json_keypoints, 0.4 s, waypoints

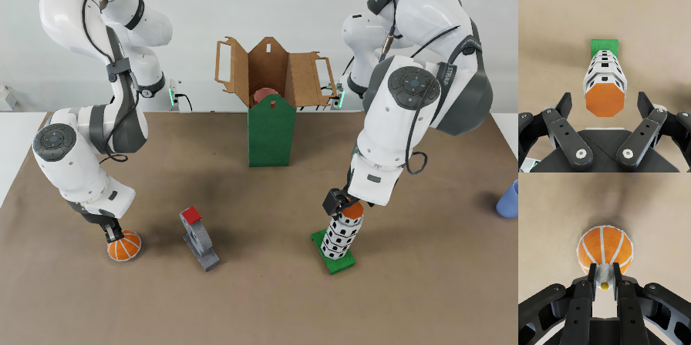R 663 -357 90, 1 -1 -100, 89 45 0, 20. L 682 188 228, 0 -1 -100, 36 -93 0, 86. Camera 1045 -31 878, -58 3 -81, 2 100 2
{"right": {"points": [662.4, -356.4, 209.8, 645.2, -366.3, 89.7, 681.1, -348.4, 89.8]}, "left": {"points": [682.3, 188.8, 347.6, 701.1, 138.5, 227.8, 662.8, 237.8, 227.4]}}

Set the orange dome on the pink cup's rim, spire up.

{"right": {"points": [582.9, -284.5, 357.8, 575.0, -291.5, 237.8, 590.6, -278.7, 237.7]}, "left": {"points": [682.3, 188.8, 347.8, 701.1, 138.3, 228.1, 662.8, 237.8, 227.6]}}
